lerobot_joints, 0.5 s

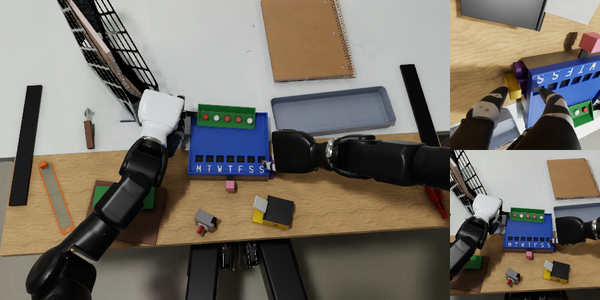R joints -84 -33 117 15 -38 -1 -18, 485 -55 39, 33 33 -88, -1 94 35, 39, tips 9 42 211, 14 94 203, -3 54 137, -25 64 135, -47 75 135. L joints -44 24 -36 13 70 18 -25, 593 146 68, 44 -37 -82, 88 -2 48, 17, tips 8 58 193, 17 128 184, 25 88 133, 47 95 126, 69 106 120. Camera 119 51 891, 42 0 -91, -1 -100 0
{"right_j1.pos": -84.2, "right_j2.pos": -33.2, "right_j3.pos": 117.3, "right_j4.pos": 14.7, "right_j5.pos": -38.2, "right_j6.pos": -1.3, "right_j7.pos": -17.6, "right_grip.pos": 40, "right_thumb_x.pos": 8.8, "right_thumb_y.pos": 41.8, "right_thumb_z.pos": 210.6, "right_index_x.pos": 14.2, "right_index_y.pos": 94.2, "right_index_z.pos": 203.3, "right_middle_x.pos": -2.6, "right_middle_y.pos": 54.5, "right_middle_z.pos": 137.4, "right_ring_x.pos": -25.4, "right_ring_y.pos": 63.6, "right_ring_z.pos": 135.4, "right_little_x.pos": -47.4, "right_little_y.pos": 74.8, "right_little_z.pos": 135.2, "left_j1.pos": -44.1, "left_j2.pos": 24.2, "left_j3.pos": -36.5, "left_j4.pos": 12.5, "left_j5.pos": 69.5, "left_j6.pos": 17.7, "left_j7.pos": -24.6, "left_grip.pos": 17, "left_thumb_x.pos": 8.5, "left_thumb_y.pos": 57.5, "left_thumb_z.pos": 192.7, "left_index_x.pos": 16.7, "left_index_y.pos": 127.6, "left_index_z.pos": 183.9, "left_middle_x.pos": 25.2, "left_middle_y.pos": 88.3, "left_middle_z.pos": 133.3, "left_ring_x.pos": 47.0, "left_ring_y.pos": 95.1, "left_ring_z.pos": 125.8, "left_little_x.pos": 68.8, "left_little_y.pos": 106.4, "left_little_z.pos": 120.1}

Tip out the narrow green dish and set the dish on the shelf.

{"right_j1.pos": -84.2, "right_j2.pos": -31.9, "right_j3.pos": 117.0, "right_j4.pos": 16.4, "right_j5.pos": -37.9, "right_j6.pos": -1.2, "right_j7.pos": -16.4, "right_grip.pos": 46, "right_thumb_x.pos": 8.7, "right_thumb_y.pos": 42.3, "right_thumb_z.pos": 210.6, "right_index_x.pos": 14.1, "right_index_y.pos": 93.5, "right_index_z.pos": 203.2, "right_middle_x.pos": -2.6, "right_middle_y.pos": 54.5, "right_middle_z.pos": 137.4, "right_ring_x.pos": -25.4, "right_ring_y.pos": 63.6, "right_ring_z.pos": 135.4, "right_little_x.pos": -47.4, "right_little_y.pos": 74.8, "right_little_z.pos": 135.2, "left_j1.pos": -34.1, "left_j2.pos": 18.5, "left_j3.pos": -27.7, "left_j4.pos": 13.5, "left_j5.pos": 84.3, "left_j6.pos": 15.4, "left_j7.pos": -5.9, "left_grip.pos": 0, "left_thumb_x.pos": 8.4, "left_thumb_y.pos": 57.0, "left_thumb_z.pos": 192.5, "left_index_x.pos": 16.7, "left_index_y.pos": 127.6, "left_index_z.pos": 184.0, "left_middle_x.pos": 25.2, "left_middle_y.pos": 88.3, "left_middle_z.pos": 133.3, "left_ring_x.pos": 47.0, "left_ring_y.pos": 95.1, "left_ring_z.pos": 125.7, "left_little_x.pos": 68.8, "left_little_y.pos": 106.4, "left_little_z.pos": 120.1}
